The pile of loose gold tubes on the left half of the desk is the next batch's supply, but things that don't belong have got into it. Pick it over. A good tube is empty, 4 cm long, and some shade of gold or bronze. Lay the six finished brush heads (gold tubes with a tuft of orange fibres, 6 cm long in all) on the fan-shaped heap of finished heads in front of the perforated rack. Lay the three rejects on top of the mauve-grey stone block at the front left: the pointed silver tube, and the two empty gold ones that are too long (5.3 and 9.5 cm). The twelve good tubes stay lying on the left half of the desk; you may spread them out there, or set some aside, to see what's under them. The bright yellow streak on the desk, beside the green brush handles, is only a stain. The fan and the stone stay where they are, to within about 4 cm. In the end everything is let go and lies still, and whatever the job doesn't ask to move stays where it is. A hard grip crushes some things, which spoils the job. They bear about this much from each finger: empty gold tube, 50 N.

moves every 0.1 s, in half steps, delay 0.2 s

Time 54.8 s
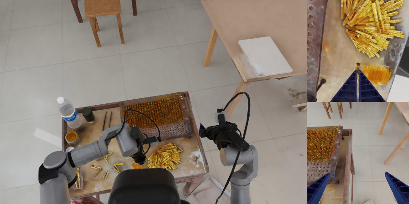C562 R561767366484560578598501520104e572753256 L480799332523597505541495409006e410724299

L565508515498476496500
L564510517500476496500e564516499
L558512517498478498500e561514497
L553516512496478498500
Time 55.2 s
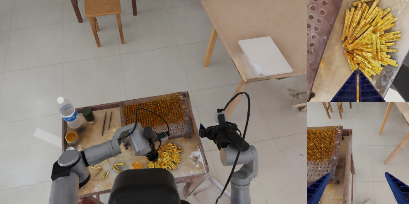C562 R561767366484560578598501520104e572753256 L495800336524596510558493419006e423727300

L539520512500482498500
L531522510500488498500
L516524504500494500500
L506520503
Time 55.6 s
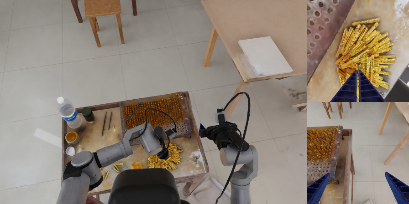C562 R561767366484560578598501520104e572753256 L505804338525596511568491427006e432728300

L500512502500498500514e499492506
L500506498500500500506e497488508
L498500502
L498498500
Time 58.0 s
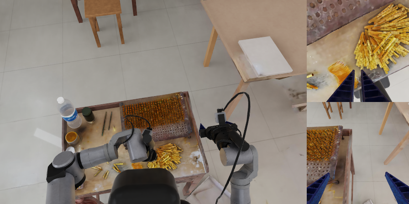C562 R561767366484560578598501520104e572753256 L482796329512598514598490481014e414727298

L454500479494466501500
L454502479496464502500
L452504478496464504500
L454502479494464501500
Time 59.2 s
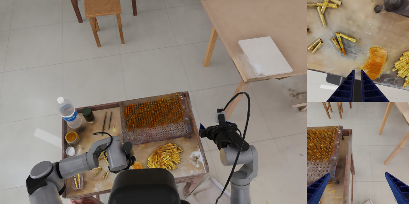C562 R561767366484560578598501520104e572753256 L456798317499600507586497551014e396727290

L493508493498490500500
L491512495498490500500
L491512495498490502500e492490501
L490510497498490502500e494486503
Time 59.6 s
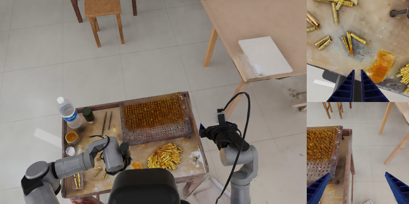C562 R561767366484560578598501520104e572753256 L453799316498600506582498558014e394726290

L490508499500490500500
L492508497500490500500
L494510495498492500500
L496506498
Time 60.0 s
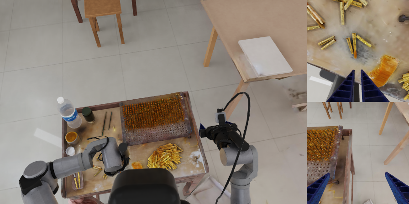C562 R561767366484560578598501520104e572753256 L451801316497600505577499564014e392724290

hold
hold
hold
hold
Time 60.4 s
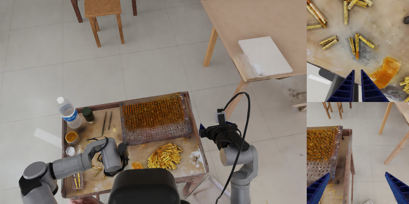C562 R561767366484560578598501520104e572753256 L450802315497600504575500566014e392725289

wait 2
L500516500
L498530502
L498538498
L498538498
L498532498
L498528498
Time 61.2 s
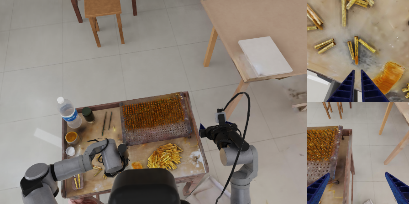C562 R561767366484560578598501520104e572753256 L450808316497600504575499566014e393727288

L498520498
L498516498
L500508500
L500504498
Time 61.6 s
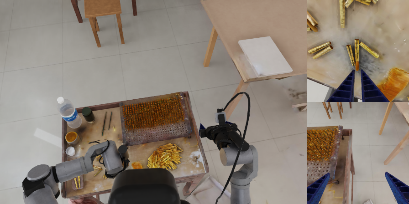C562 R561767366484560578598501520104e572753256 L450813316497600504575499566014e393729287

L496502502
L493502505
L493502505
L493502507
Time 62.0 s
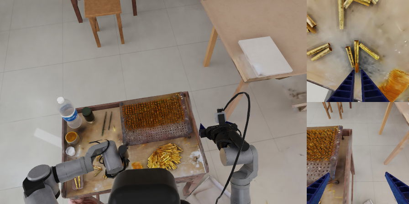C562 R561767366484560578598501520104e572753256 L449813317497600504575500566014e393729287

L495500506500500500492
L498500504500500502492
hold
L500498500
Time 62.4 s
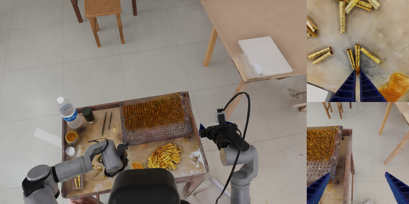C562 R561767366484560578598501520104e572753256 L448814317497600504575500566004e393729287

L500488500
L500478500
L500460500
L502448502
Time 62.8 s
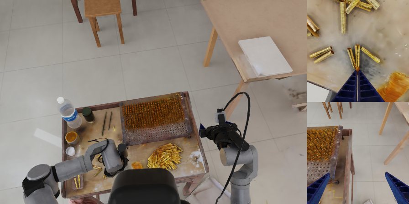C562 R561767366484560578598501520104e572753256 L448812317496600503575501566004e393728287

L504448504
L502452504
L500472502
L502490502
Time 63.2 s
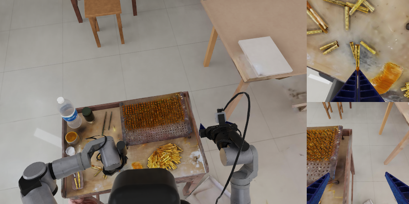C562 R561767366484560578598501520104e572753256 L448803317496600503575501566004e392725289

hold
hold
L518492502502516498500
L534488504504530498500
L546490505506536499500
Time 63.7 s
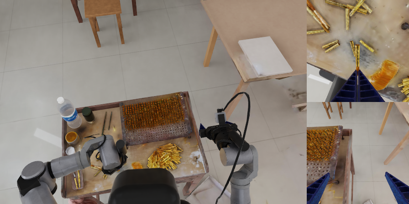C562 R561767366484560578598501520104e572753256 L449800318497600504576500565004e392724290

L548494505506538499500
L548498505504538496500
L547498507506536497500
L547500507506536499500
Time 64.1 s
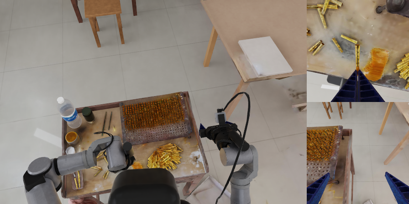C562 R561767366484560578598501520104e572753256 L459799319501600508592496539004e397723294

L550500506506538499500
L547500507506536499500
L545500507504536498500
L545502507504536498500
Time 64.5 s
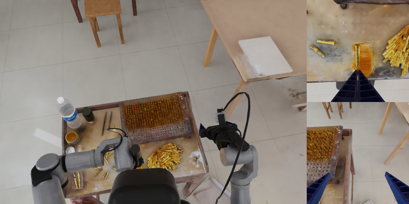C562 R561767366484560578598501520104e572753256 L469798320505599512599493513004e403723297

L547502507506536499500
L548502505506536499500
L547502507506536499500
L545504507506536499500
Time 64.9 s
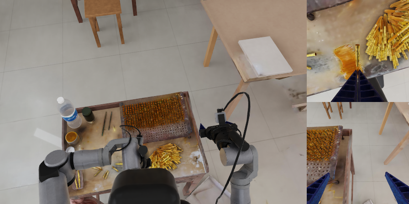C562 R561767366484560578598501520104e572753256 L478799321509599514599492489004e409723299

L545504507506536499500
L545506507504536498500
L547506507504536498500
L545508507506536499500
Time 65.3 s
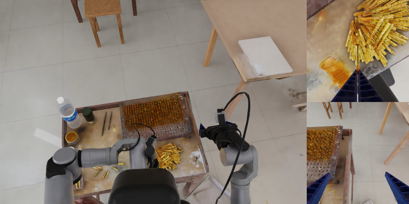C562 R561767366484560578598501520104e572753256 L489799322516598514591492459004e417722302

L546510505506536499500e532510500
L544514505504536498500e532512498
L546516505504534496500
L534522506504528498500
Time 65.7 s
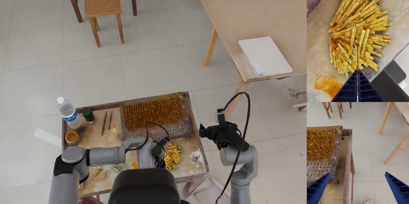C562 R561767366484560578598501520104e572753256 L498801323520597513578493437004e423723303

L526526503504526498500
L514526502502514500500
L506522501
L502514500500500500507
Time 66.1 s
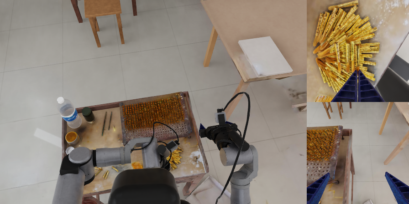C562 R561767366484560578598501520104e572753256 L505805324524596512563494423004e428724302

L500506500500500500507
L498500498500500500505
L498498498
L494482497
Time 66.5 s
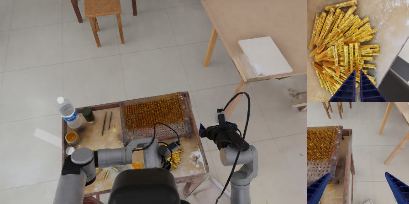C562 R561767366484560578598501520104e572753256 L506807324524596512563493423010e429725302

L490468497
L492458497500502500512
L493458495500502500512
L496474498500500500507
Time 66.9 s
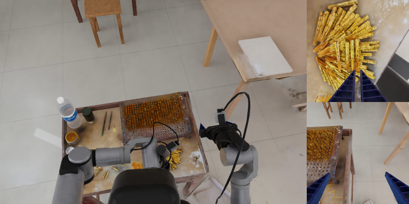C562 R561767366484560578598501520104e572753256 L504802323524596511563493422016e427723303

L500492500
hold
hold
hold
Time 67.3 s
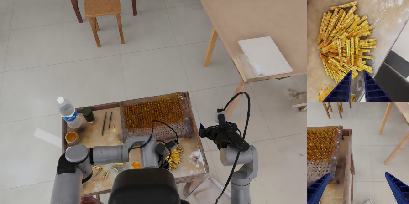C562 R561767366484560578598501520104e572753256 L503799323524596511563493423022e425721303

L478492501502506502491
L456488501502512502491
L441490501502514502495
L438494499500516502500
L436498499500516502500
L436498501500516502500
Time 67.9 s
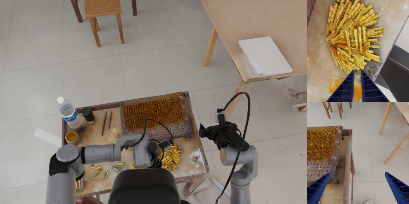C562 R561767366484560578598501520104e572753256 L492797324523597510555496416014e416718303

L434498499500516502500
L434498499500516502500e446500480
L436500499500516502500e448502476
L436502499500514502500
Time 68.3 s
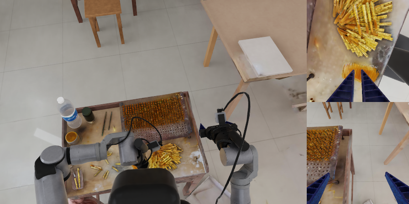C562 R561767366484560578598501520104e572753256 L479796324522597508545497411014e405716301

L434500499500516502500
L434500499500516502500
L434502500500514504500
L436502499500516504500
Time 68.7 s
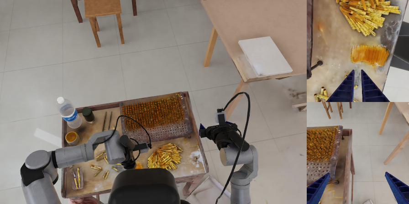C562 R561767366484560578598501520104e572753256 L465796324521598505534498406014e395714296

L436502499500516502500
L434502499500514502500
L434502500502514502500
L434502500502516502500e465494468
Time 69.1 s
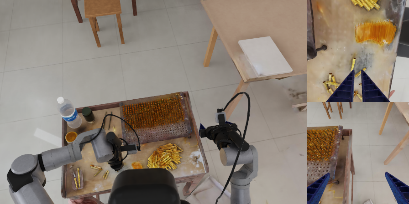C562 R561767366484560578598501520104e572753256 L451796325519598503523498403014e386710291

L434502499500516502500e467496468
L434504499500514502500
L431504502500514504500
L432506500500514504500
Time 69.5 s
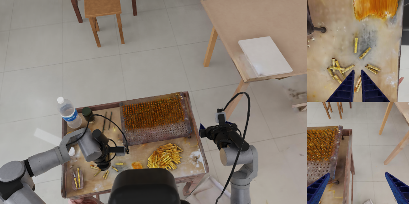C562 R561767366484560578598501520104e572753256 L437796325518598501510500401014e379708285

L433506502500514502500
L436508501500514502500
L460506501502506502500
L466506500500506502500
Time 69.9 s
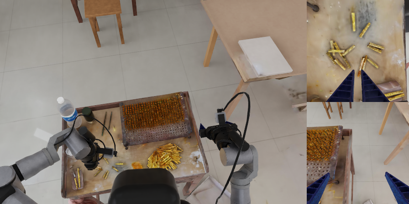C562 R561767366484560578598501520104e572753256 L423797325516599499498500400014e374705280

L464508500500510502500
L460508499500506502500
L474506497500504500500
L480510500500504500500
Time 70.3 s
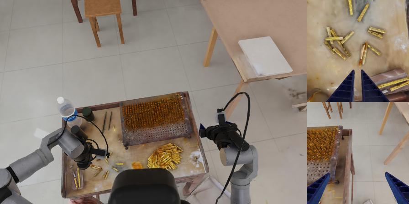C562 R561767366484560578598501520104e572753256 L415798326514599499492500400014e372703278

L484512500500504502500
L486512498500504502500
L488512497
L488512497500502500500
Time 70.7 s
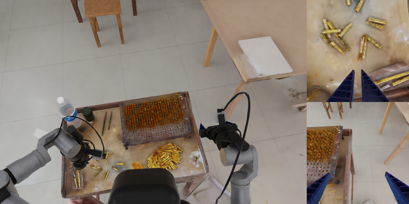C562 R561767366484560578598501520104e572753256 L411800326514599499489501401014e371703276

L488510497500504500500
L486510496
L490508497
L494506495
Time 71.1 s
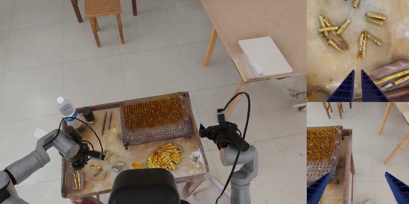C562 R561767366484560578598501520104e572753256 L410801326514599499486501401014e371704276

L498504496
L498504496
L498502498
L498502498
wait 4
L500516498
L502532496
L504538496
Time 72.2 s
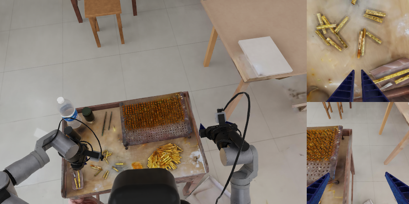C562 R561767366484560578598501520104e572753256 L409803326514599499486501401014e371704276

L506536499
L504530500
L502526498
L502518500
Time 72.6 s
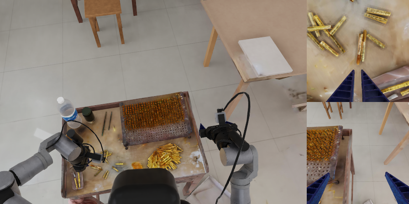C562 R561767366484560578598501520104e572753256 L409810325514599499486501401014e372708276

L502514500
L502506500
L502502500
L508500499e505490511
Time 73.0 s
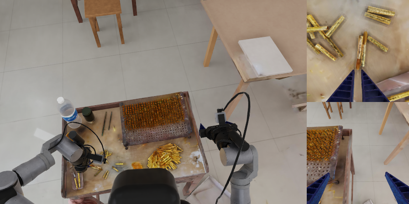C562 R561767366484560578598501520104e572753256 L410813325514599499486500401014e373710277

L514500498e505490513
L516500498
L516500498
L512500499500502500491
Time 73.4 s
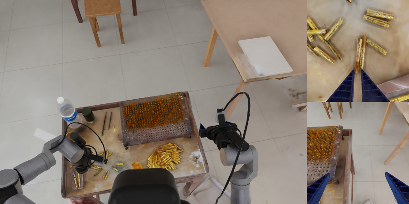C562 R561767366484560578598501520104e572753256 L411813324513599498486500401014e374709278

L508500499500502500491
L504500500
L502498502
L502488500
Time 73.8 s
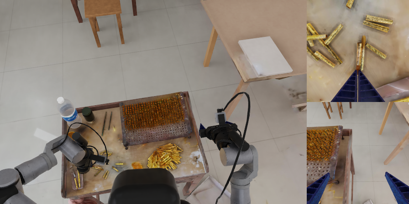C562 R561767366484560578598501520104e572753256 L413813324513599498486500401004e374709279

L502476500
L502460502e494468503
L503448506e494462503
L501448506
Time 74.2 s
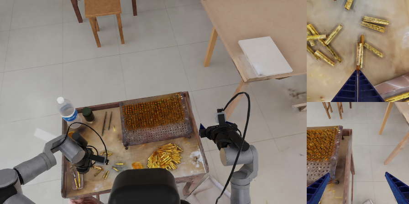C562 R561767366484560578598501520104e572753256 L413811323513599498486500401004e373707278

L502452502
L502470504
L502488504
L502496502
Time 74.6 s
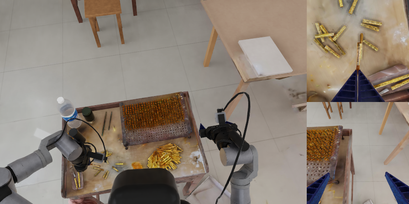C562 R561767366484560578598501520104e572753256 L413801324513599498486500401004e372701278

L502496502
L502496502
L502496502
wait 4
L520494502498494500500
L540490505498488498500
L559490509500486496500
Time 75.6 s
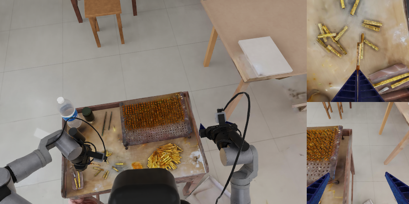C562 R561767366484560578598501520104e572753256 L413800324513599498487500401004e372701278

L564494507500482496500
L570496508500482496500
L567498510500484498500
L567498510498484496500
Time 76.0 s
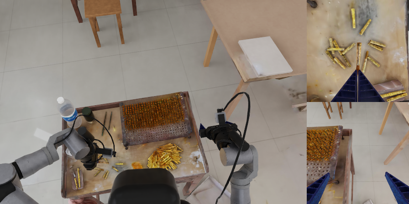C562 R561767366484560578598501520104e572753256 L425799325516599500500499400004e376702282

L567498510498482496500
L565500509500482498500
L567500510500484496500e534530522
L565500509500482496500e534532520
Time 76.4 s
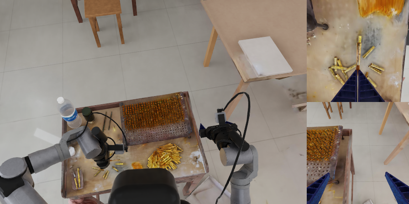C562 R561767366484560578598501520104e572753256 L439798327518598501514498401004e382706288

L566502507498480496500
L566504505498482498500
L565502511500482498500
L565502509500482496500
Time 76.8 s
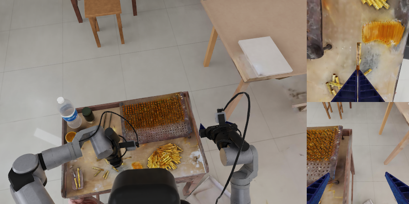C562 R561767366484560578598501520104e572753256 L453798329520598503528497404004e389712293

L563502509498482496500
L563504509498482498500
L565504511500482498500
L565506509500482496500e549530510
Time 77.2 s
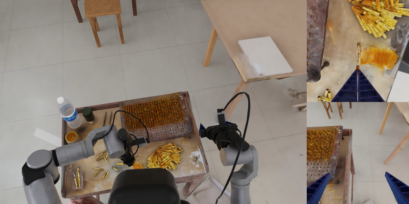C562 R561767366484560578598501520104e572753256 L469799331522597506544495410004e399716298

L563506509500482496500e551530508
L566510505498482496500
L564512507498482498500
L557514511498482498500
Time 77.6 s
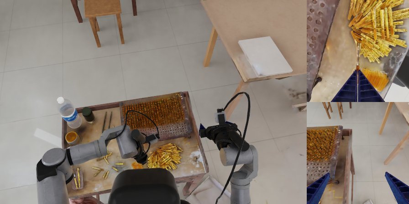C562 R561767366484560578598501520104e572753256 L481800332524597508554494416004e409720300

L553518510500484498500
L540522507500486498500
L530524503500490498500
L516524504
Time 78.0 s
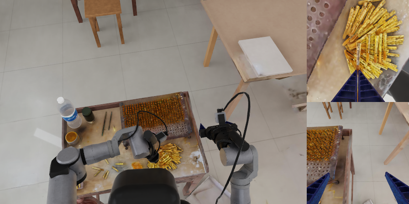C562 R561767366484560578598501520104e572753256 L493802334525596511564492424004e419723302

L508524497
L500516498500500502507
L498508498500500502507
L498502500500500500505
